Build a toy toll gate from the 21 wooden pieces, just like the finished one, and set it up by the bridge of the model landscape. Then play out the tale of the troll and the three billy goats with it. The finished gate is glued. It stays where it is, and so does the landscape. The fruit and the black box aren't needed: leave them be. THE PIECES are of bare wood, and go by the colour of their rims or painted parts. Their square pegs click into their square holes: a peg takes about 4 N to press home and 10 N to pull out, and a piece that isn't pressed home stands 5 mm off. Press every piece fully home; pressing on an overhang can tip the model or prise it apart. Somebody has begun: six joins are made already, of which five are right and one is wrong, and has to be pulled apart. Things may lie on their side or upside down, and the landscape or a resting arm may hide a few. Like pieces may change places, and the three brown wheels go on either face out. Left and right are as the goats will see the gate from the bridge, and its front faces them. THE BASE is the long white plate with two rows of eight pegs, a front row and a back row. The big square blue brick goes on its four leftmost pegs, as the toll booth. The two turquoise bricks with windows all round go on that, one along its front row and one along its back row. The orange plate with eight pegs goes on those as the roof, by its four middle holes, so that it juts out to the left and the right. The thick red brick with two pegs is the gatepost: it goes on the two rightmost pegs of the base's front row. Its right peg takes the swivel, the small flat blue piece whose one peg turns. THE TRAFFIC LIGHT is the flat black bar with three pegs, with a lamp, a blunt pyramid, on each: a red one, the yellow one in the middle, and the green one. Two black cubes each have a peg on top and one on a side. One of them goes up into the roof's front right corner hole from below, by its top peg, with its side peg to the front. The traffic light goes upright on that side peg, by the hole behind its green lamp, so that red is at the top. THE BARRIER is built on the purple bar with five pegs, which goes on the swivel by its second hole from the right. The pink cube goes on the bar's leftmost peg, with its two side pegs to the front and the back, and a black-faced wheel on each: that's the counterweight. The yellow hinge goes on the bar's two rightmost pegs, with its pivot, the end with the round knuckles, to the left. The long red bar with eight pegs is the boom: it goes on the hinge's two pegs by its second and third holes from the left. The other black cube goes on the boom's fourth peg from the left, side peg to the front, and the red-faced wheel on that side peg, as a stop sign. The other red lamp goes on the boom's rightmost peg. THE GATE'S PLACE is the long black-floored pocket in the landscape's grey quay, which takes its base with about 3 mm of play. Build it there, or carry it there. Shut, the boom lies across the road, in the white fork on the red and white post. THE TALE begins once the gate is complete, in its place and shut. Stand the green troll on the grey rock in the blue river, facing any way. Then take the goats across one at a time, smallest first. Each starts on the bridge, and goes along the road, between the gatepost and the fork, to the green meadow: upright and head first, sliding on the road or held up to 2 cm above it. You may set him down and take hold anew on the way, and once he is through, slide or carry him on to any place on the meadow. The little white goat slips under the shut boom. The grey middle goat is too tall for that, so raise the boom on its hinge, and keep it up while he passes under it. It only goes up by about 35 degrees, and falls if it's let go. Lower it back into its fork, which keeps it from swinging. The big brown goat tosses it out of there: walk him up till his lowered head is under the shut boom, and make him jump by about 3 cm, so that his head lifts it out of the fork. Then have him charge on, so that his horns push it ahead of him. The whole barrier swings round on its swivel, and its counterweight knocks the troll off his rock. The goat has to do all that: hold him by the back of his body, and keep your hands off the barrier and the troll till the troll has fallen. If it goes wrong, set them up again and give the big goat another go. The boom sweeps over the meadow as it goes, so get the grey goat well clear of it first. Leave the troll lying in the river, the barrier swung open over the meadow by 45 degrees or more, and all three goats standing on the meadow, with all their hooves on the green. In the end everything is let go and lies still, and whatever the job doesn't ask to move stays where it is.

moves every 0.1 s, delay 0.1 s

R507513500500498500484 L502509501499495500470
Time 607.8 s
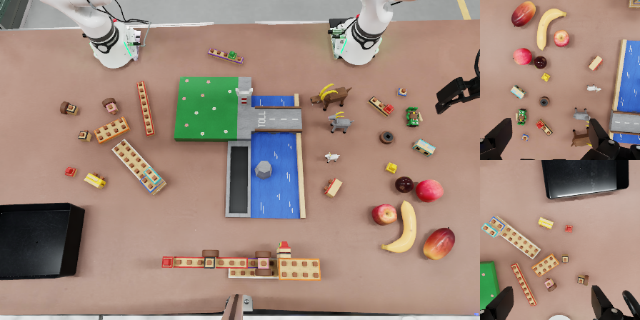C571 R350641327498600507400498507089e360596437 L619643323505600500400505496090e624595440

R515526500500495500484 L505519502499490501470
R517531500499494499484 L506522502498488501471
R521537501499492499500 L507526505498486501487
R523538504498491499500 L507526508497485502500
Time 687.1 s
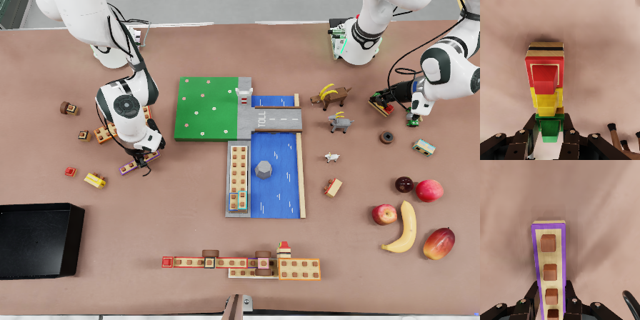C571 R401761335478597486552500415031e396612420 L633754402463584538426498432031e630596436

L503503501
L503503501
L503504501
L503504501
L503505501
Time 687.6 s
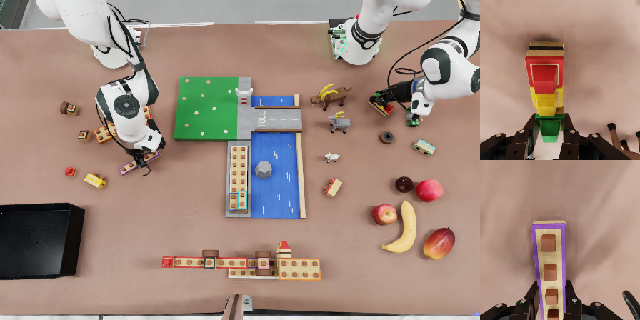C571 R401761335478597486552500415031e396612420 L633754402463584538426498432031e630596436

L503506501
L503506501
L503507501
L504508502501501497490
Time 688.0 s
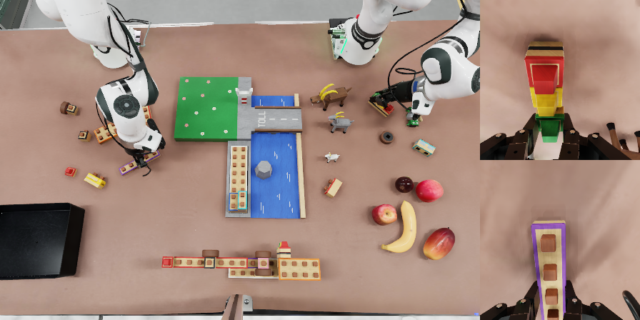C571 R401761335478597486552500415031e396612420 L633754402462584538427497432031e630596436

L505510503501501497490
L506511504501502496490
L506512504501502496490
L507513505501502495490
L508514505501502495490
L508514506501502495490
L509515506501502495490
L508514506501502495490
L508514506501502495490
L508513506501502495490
L508513506501502495490
L508513506501502495490
L508513506501502495490
L508513506501502495490
L508513506501502495490
L508513506501502495490
L508513506501502495490
L508513506501502495490
L508513506501502495490
L508513506501502495490
L508513506501502495490
L508513506501502495490
L506508504501502496490
L504502502501501497490
L504500502501501497490
L504497501501501497490
L504498502501501497490
L504498502501501497490
L504498502501501497490
L504498502501501497490
L504498502501501497490
L504498502501501497490
L504498502501501497490
L504498502501501497490
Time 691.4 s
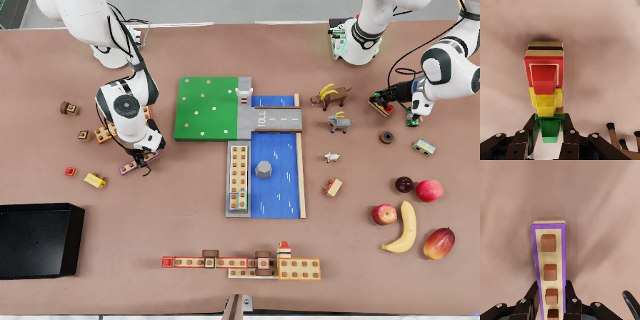C571 R401761335478597486552500415031e396612420 L633754402462584538427498432031e630596436

L502498500
L500498499
L498498498
L498498499
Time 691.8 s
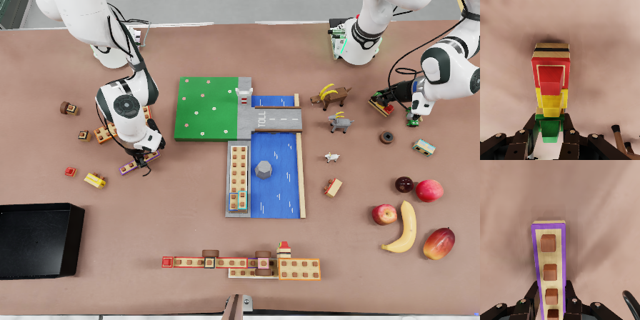C571 R401761335478597486552500415031e396612420 L634754402465585540426501433031e630596436

L498498499
L498499500
hold
hold
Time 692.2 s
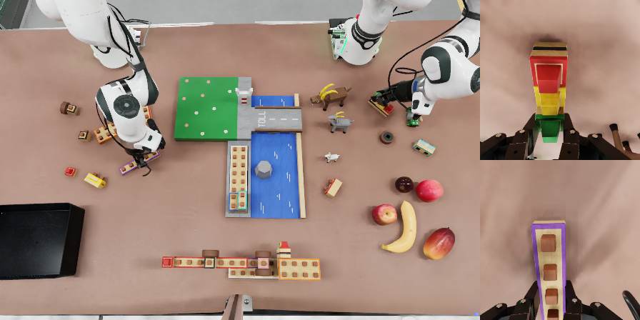C571 R401761335478597486552500415031e396612420 L634753402464585539426500432031e631596437

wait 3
L501501500500501501490
L501502500500501502490
L501503500
L501503500
L501503500
L501504500
L501504500
L501504500
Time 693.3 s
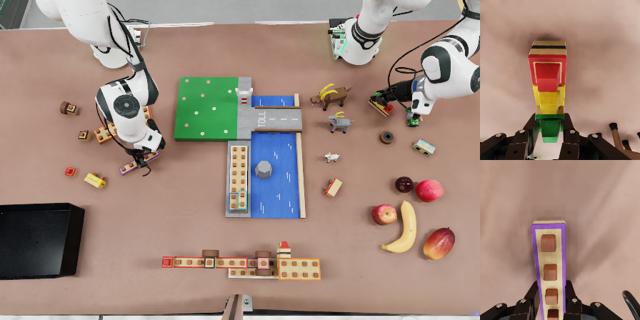C571 R401761335478597486552500415031e396612420 L633753402464585539426499433031e631596438

L502504501
L503503500
L503502499
L503502499
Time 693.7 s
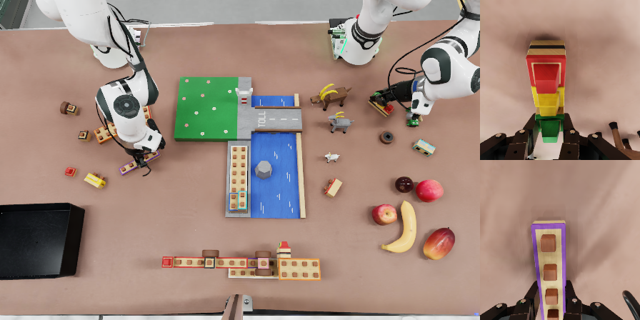C571 R401761335478597486552500415031e396612420 L633754402462584539426498433031e630596436

L503503499
L503503499
L503503499
L503503499
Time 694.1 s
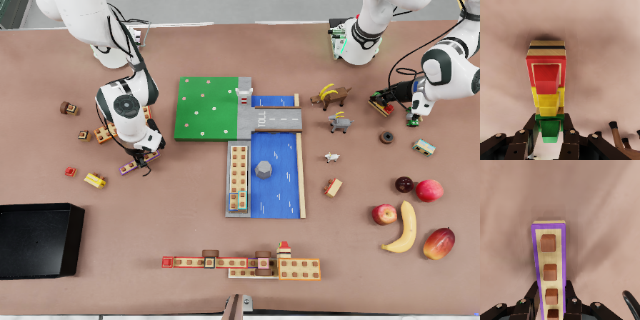C571 R401761335478597486552500415031e396612420 L633754402461584539426497433031e629597435

L503504499
L502504499
L502505499
L502506499
L503507499
L503509499
L503509500
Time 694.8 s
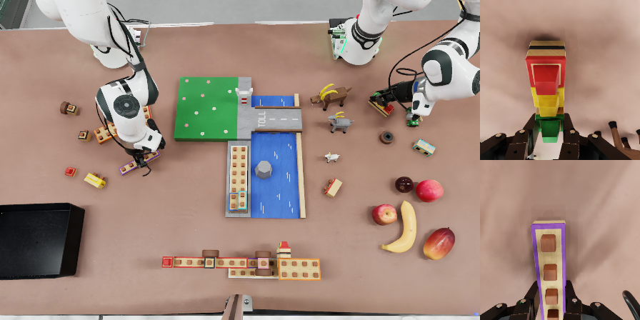C571 R401761335478597486552500415031e396612420 L633754402461583539426497433031e628597434

L503509500
L503509500
L503509500499501497490
L503509500499501497490
L503509500499501497490
L503509500499501497490
L503509500499501497490
L503509500499501497490
L503509500499501497490
L503509500499501497490
L503509500499501497490
L503509500499501497490
